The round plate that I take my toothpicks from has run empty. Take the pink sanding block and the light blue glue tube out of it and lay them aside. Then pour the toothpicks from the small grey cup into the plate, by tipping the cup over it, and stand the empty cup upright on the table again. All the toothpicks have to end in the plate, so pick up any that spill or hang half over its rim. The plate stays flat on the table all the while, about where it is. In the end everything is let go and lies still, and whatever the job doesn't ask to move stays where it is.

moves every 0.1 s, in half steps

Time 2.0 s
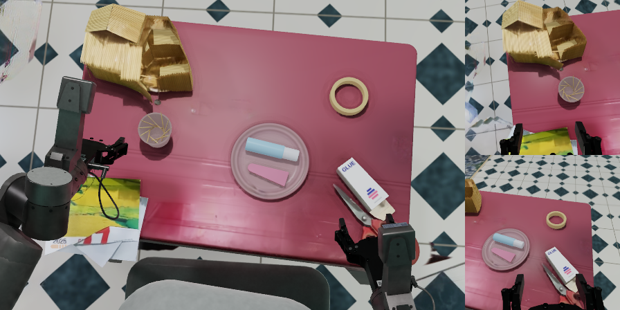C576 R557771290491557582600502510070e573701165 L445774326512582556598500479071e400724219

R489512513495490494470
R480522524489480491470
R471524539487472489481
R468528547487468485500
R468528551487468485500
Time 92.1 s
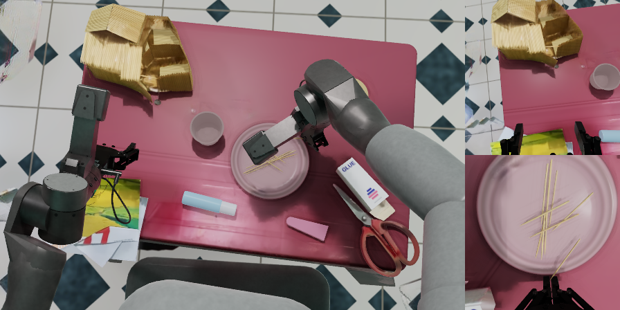C576 R538818338500600500452500588001e569701283 L449780325512582556598500478070e416729213

R481490490
R475498486
R470502481
R468502479
R474508482
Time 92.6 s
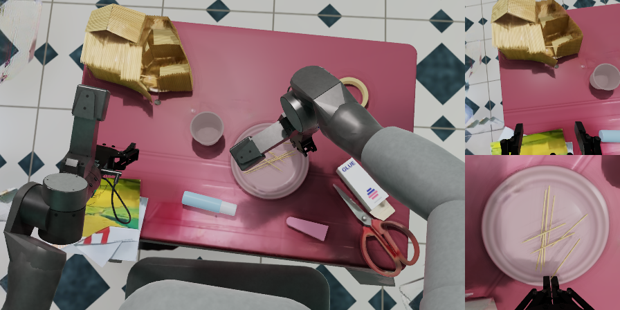C576 R532817335500600500452500588001e570700283 L449780325512582556598500478070e416729213

R483512487
R493510493
R500506496
R502504498
R500504496
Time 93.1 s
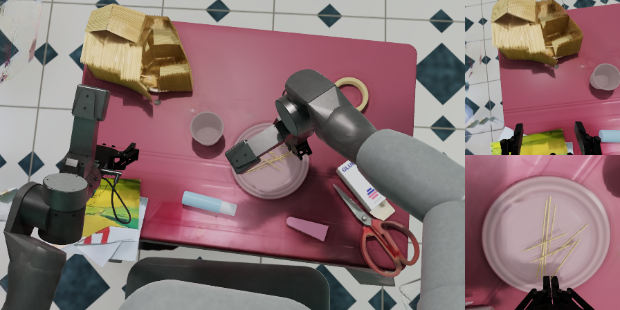C576 R531819334500600500452500588001e569701283 L449780325512582556598500478070e416729213

R500502498
hold
hold
R500502498500500500514
R500502498500500500513
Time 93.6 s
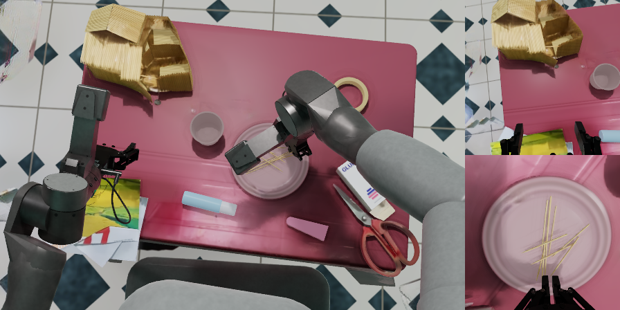C576 R531819333500600500452500588008e569701283 L449780325512582556598500478070e416729213

R500500500500500500509
hold
hold
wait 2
R500468500
R502436500
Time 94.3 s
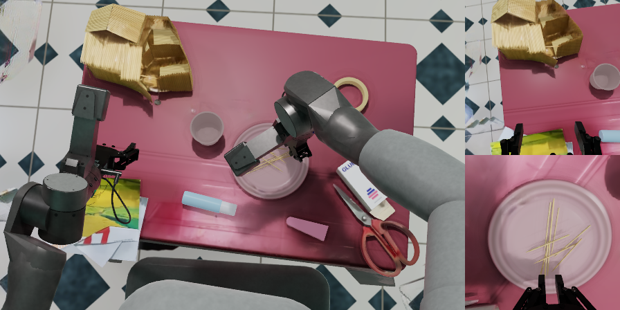C576 R531815332500600499452501588013e572699283 L449780325512582556598500478070e416729213

R518426500501514506540
R532434495501528512540
R545448490499534512540
R543456490499534512525
R541460490501534512513
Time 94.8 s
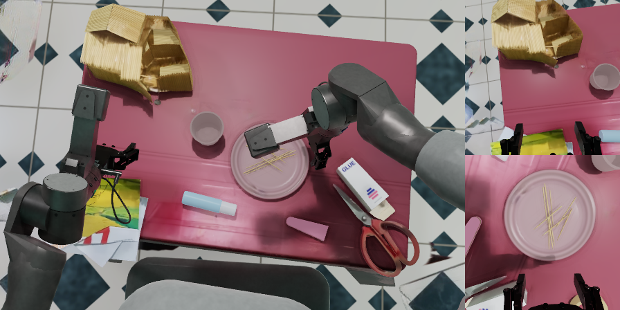C576 R539802330491600500476498597068e590692279 L449780325512582556598500478070e416729213

R541460488501534514500
R537466489499530512500
R535472487499528510500
R523480490499520508500e533502467
R517488492498512504500
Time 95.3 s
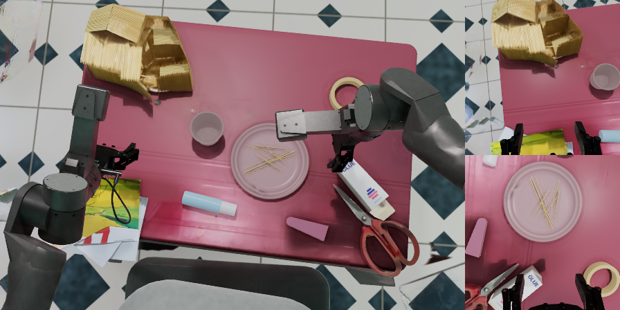C576 R547794328483598503499497600070e602690270 L449780325512582556598500478070e416729213

R506494495500506502500
hold
hold
hold
hold
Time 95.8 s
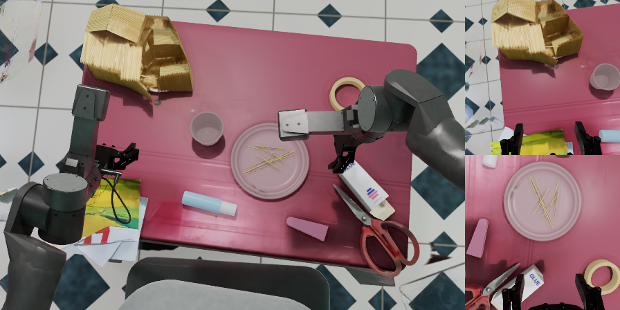C576 R547794327482598503501497600070e603690269 L449780325512582556598500478070e416729213

hold
hold
hold
hold
hold
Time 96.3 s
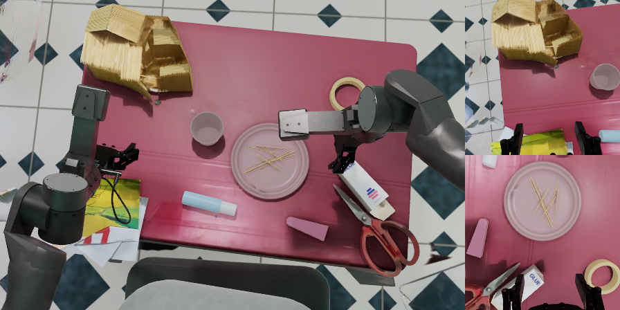C576 R548794327482598503501497600070e604690269 L449780325512582556598500478070e416729213

hold
hold
hold
hold
hold
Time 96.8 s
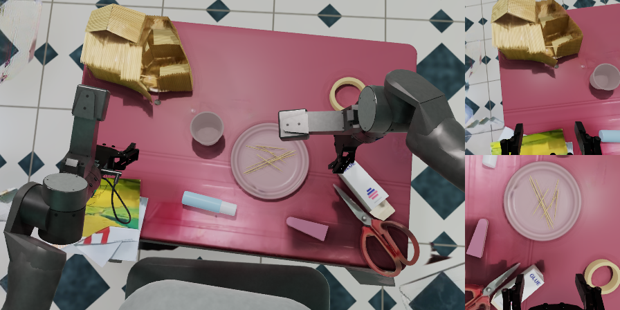C576 R548794327482598503501497600070e604690269 L449780325512582556598500478070e416729213

done
